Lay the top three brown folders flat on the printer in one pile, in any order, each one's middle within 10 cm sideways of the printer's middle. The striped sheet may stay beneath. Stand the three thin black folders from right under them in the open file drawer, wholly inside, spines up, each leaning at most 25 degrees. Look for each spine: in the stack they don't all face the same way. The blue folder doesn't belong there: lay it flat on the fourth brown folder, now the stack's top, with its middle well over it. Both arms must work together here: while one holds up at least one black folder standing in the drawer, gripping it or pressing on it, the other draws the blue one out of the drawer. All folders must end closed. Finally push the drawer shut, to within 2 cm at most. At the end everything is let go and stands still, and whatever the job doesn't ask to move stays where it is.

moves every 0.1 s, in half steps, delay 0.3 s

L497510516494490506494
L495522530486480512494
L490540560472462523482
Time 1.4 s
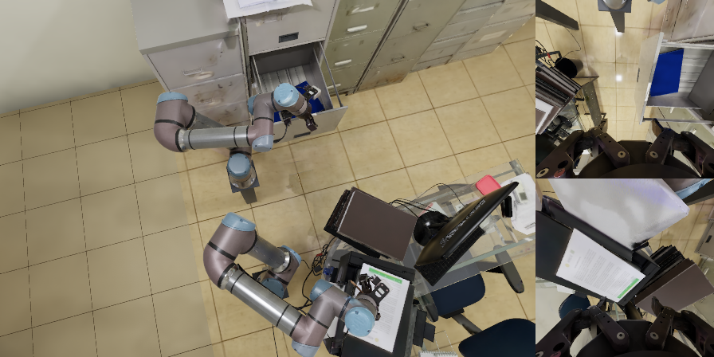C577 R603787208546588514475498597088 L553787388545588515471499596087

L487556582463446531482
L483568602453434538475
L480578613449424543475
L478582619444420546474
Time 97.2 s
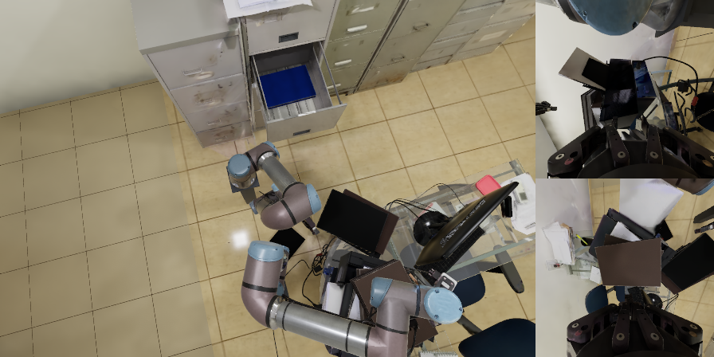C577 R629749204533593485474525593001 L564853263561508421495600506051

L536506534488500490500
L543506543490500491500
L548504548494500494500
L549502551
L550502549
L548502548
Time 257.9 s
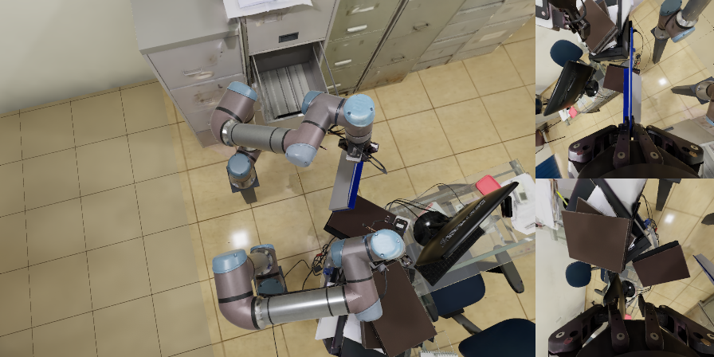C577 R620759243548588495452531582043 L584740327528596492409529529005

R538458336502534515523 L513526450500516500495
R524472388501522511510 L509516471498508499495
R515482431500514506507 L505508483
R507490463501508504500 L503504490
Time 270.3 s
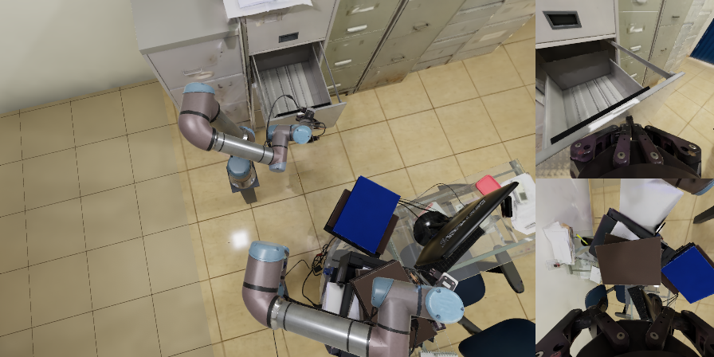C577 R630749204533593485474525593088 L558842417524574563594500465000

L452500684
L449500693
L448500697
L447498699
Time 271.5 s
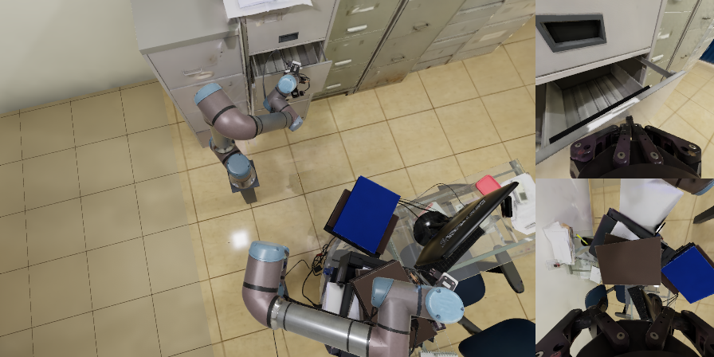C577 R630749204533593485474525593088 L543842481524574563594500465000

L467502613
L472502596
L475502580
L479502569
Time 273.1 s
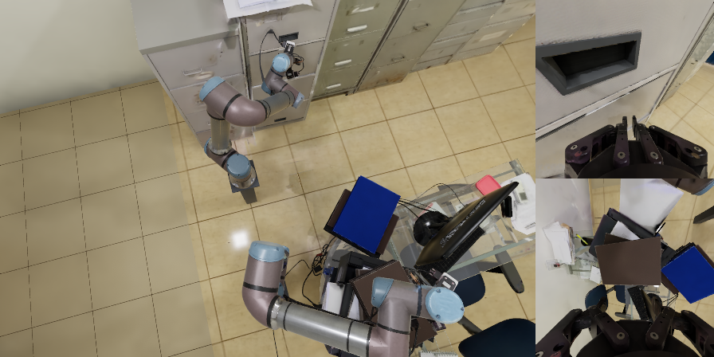C577 R630749204533593485474525593088 L537839502523574563594500465010

L537406332500500500540
L530420356500500500540
L524432380500500500539
L515454417499500502525
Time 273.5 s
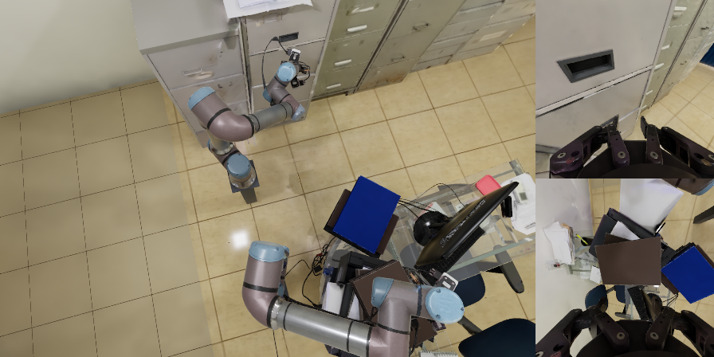C577 R630749204533593485474525593088 L543827482524574563594500465048

L508472448499500502515
L503486471
L500494485
L498498493
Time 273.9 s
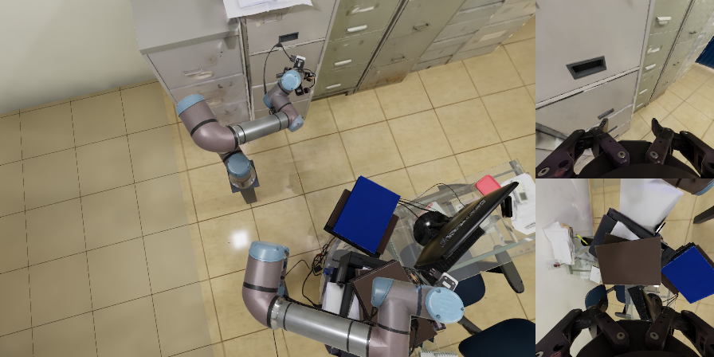C577 R630749204533593485474525593088 L546819467524574563594500465086

L499500496
hold
hold
hold
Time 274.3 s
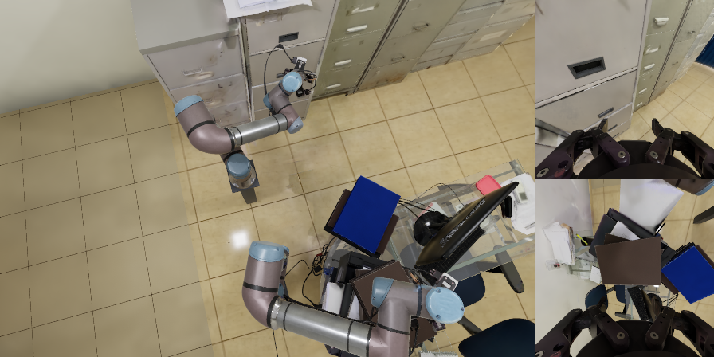C577 R630749204533593485474525593088 L546817465523574563594500465087

hold
hold
hold
hold
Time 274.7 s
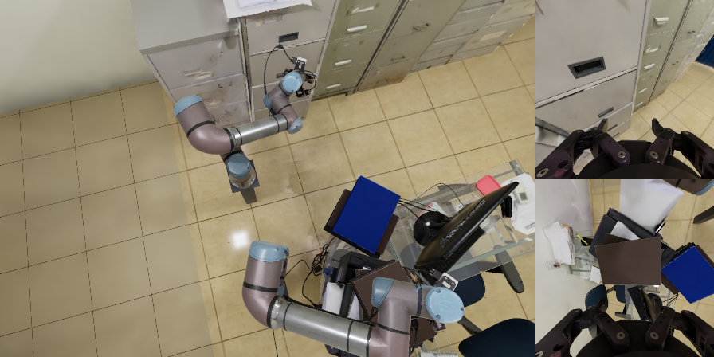C577 R630749204533593485474525593088 L546817464523574563594500465087

hold
hold
hold
hold
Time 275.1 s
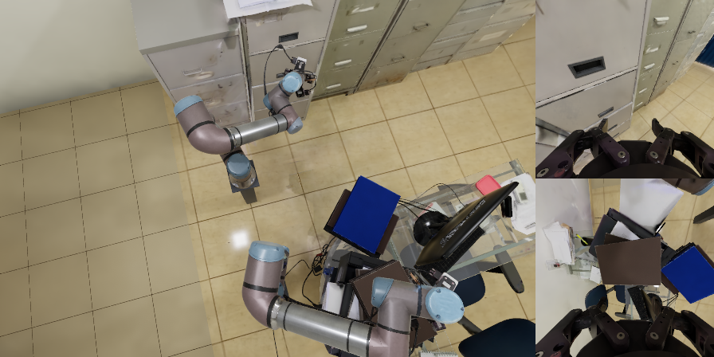C577 R630749204533593485474525593088 L546817464523574563594500465087

hold
hold
hold
hold
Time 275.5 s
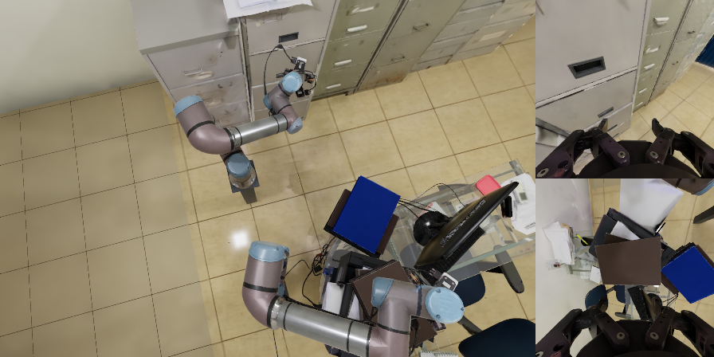C577 R630749204533593485474525593088 L546817464523574563594500465087

done
